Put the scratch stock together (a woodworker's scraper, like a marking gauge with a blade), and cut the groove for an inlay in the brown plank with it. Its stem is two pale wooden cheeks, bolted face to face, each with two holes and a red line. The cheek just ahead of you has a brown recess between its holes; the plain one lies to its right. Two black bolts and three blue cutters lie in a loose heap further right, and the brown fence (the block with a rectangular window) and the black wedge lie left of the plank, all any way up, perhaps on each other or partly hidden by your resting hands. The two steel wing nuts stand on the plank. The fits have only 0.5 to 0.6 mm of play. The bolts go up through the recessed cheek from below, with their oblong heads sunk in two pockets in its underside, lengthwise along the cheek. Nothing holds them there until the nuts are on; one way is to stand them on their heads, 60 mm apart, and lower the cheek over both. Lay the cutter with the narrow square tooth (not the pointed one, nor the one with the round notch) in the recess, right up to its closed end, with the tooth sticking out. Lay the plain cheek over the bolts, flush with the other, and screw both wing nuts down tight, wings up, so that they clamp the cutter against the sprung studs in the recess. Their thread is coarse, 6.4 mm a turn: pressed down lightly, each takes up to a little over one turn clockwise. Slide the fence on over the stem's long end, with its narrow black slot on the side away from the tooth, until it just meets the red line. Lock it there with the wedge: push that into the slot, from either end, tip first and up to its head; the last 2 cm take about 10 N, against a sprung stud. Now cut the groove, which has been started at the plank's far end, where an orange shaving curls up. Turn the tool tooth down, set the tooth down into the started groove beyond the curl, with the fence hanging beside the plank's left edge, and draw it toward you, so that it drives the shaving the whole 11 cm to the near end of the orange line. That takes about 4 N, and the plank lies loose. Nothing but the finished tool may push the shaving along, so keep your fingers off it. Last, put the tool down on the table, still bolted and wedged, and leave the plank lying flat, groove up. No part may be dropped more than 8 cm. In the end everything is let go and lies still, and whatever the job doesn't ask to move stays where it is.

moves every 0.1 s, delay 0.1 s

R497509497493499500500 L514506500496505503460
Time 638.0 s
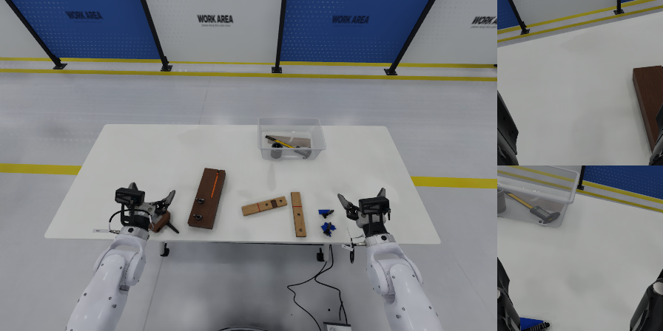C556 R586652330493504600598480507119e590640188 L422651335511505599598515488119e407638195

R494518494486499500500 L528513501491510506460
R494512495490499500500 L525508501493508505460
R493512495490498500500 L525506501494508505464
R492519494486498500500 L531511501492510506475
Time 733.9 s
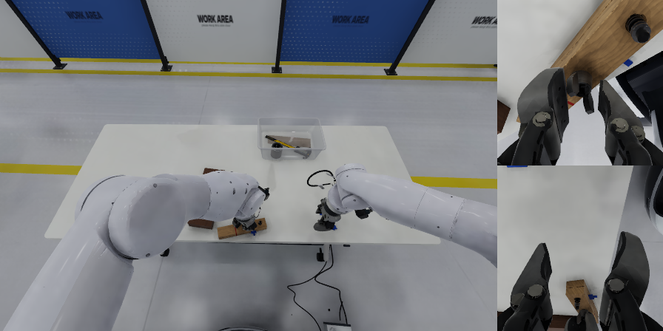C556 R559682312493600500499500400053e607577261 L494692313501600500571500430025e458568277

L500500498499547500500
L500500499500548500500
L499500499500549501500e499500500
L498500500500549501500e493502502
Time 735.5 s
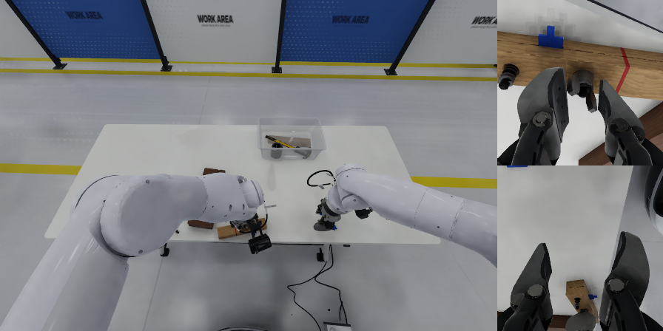C556 R559682312493600500499500400053e607577261 L493692312500600500408500461025e456568278

hold
hold
L500500500500500500475
L500500500500500500475
L500500500500500500484
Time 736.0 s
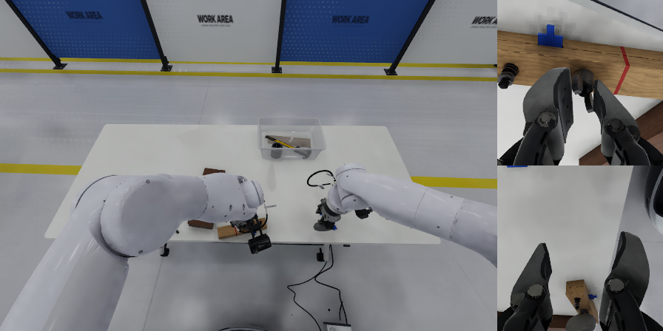C556 R559682312493600500499500400053e607577261 L493692312500600500408500462016e456568277

L500500500500500500484
L500500500500500500484
L499501498500508500490
L499502497500516500490
L499502496499519501490
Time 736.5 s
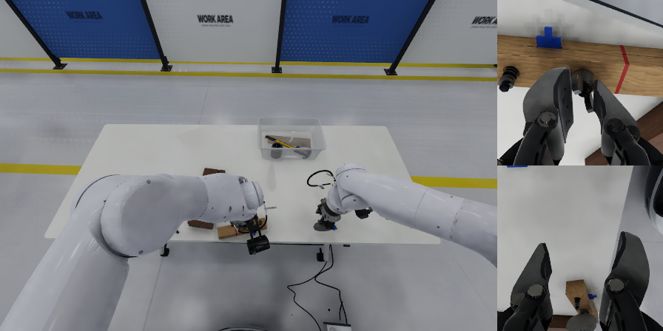C556 R559682312493600500499500400053e607577261 L493692312500600501405500469016e457568277

L498503496499520501490e498502501
L498503496499520500490e495503502
L499503496499518499490
L498504495499519500490
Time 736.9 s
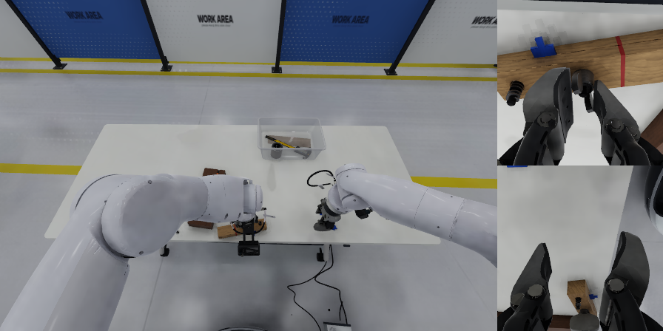C556 R559682312493600500499500400053e607577261 L493692312500600501400500498016e457567277

L498504495499520501490
L498504494499519501490e497503501
L498505494499519500490e494504502
L498505493498519499490
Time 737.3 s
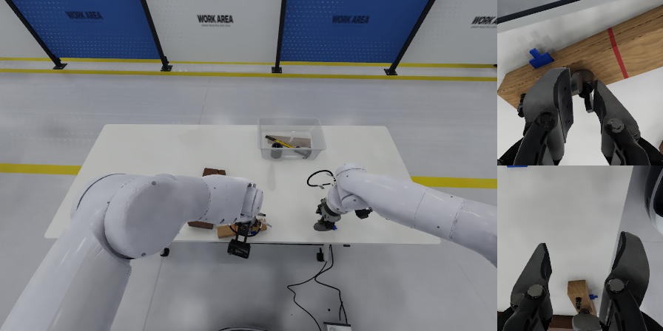C556 R559682312493600500499500400053e607577261 L493692312499600502404499527017e458567277

L498505493498520500490
L498505494499512501490
L498505494499503501490e497504501
L498505494e495504502
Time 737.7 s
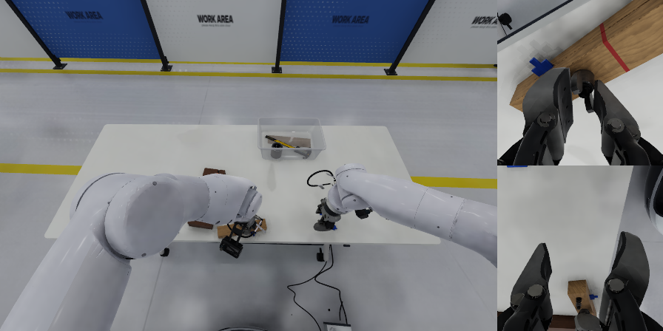C556 R559682312493600500499500400053e607577261 L493692312500600502411499546017e458566277

L498504494
L498504494
L498505494
L498505494
L498504494
L499502497498498500520
L500500500498497500520
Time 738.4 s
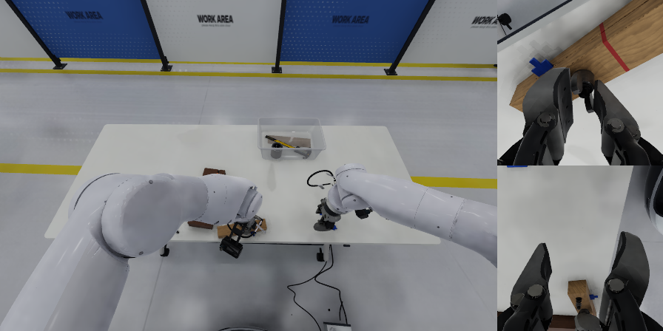C556 R559682312493600500499500400053e607577261 L493692312500600502411499546018e457567277

L500500500499497500517
hold
hold
hold
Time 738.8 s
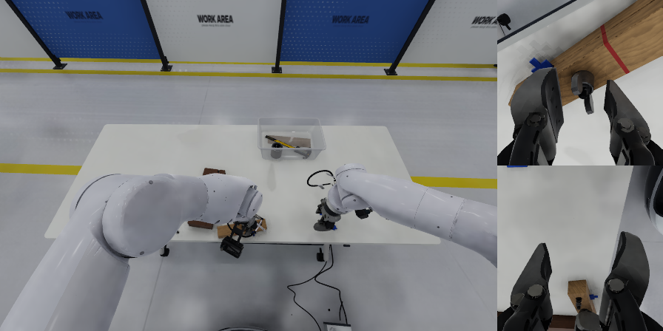C556 R559682312493600500499500400053e607577261 L493692312500600501410500544035e457566277

hold
L500482500500501500500
L500464500500503500500
L501471502500479500500
L500489502500454500500e476504505
L500500499500446500500e471517508
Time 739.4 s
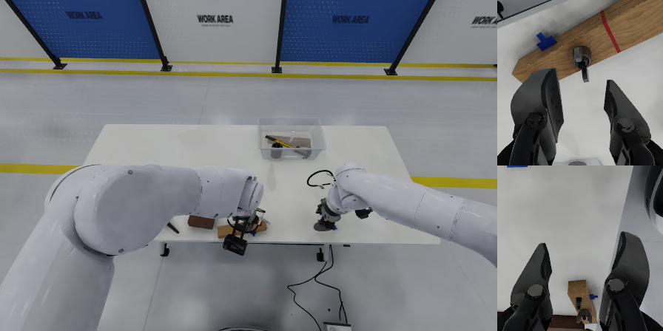C556 R559682312493600500499500400053e607577261 L493683313499600501403499523035e454561277

L502502497499446498500
L502501497499446498500
L501501498499446499500
L500501498499444500500e497505501
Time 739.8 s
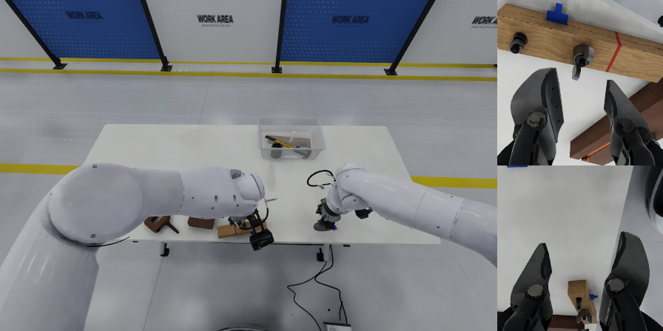C556 R559682312493600500499500400053e607577261 L493683312500600501415500448035e444568279

L499501499499441500500e502501500
L497500500500436501500
L495499500499432502500
L495500499498432502500
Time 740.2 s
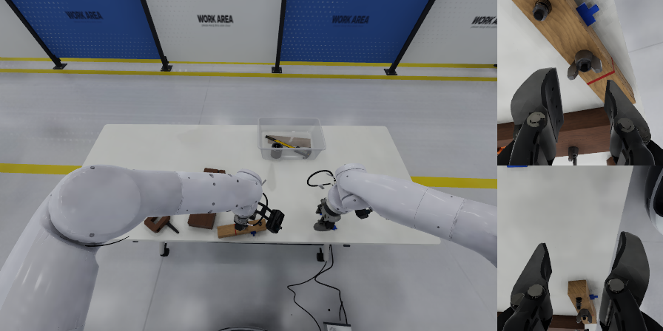C556 R559682312493600500499500400053e607577261 L494683312501600501472501404035e442570280

L497501498498437501500e486518501
L499501499499444500500e483521500
L501501498499445499500
L500501499500445500500
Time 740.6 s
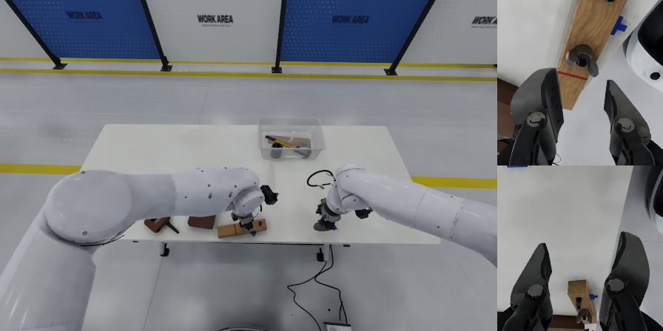C556 R559682312493600500499500400053e607577261 L493683312500600500559500419035e438575280

L500501499500446500500
L501501499500445499500e482528496
L501501498500446499500e480536494
L502502496499445498500
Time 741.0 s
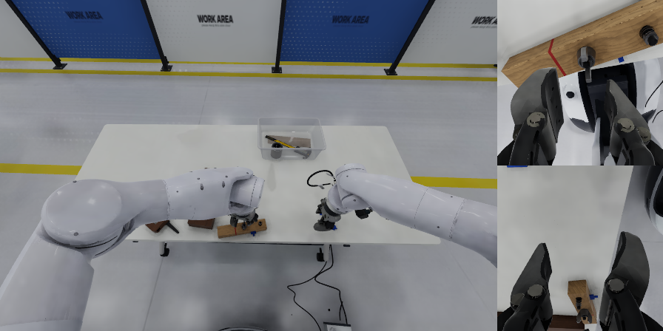C556 R559682312493600500499500400053e607577261 L492683313499600502600501498035e433582279

L502503496498446498500
L482500511501454502500e512462505
L463498521501458505500e502468502
L455498525501465506500e496474501
